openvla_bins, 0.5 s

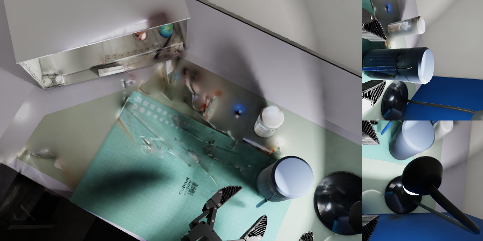R 279 223 716, 22 -27 94, 93 35 -12, 105. L 138 170 812, 72 -50 48, 64 75 -19, 66. Camera 941, 0 -25 -97

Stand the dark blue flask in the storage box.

128 128 128 128 128 128 255 132 130 128 128 129 131 160
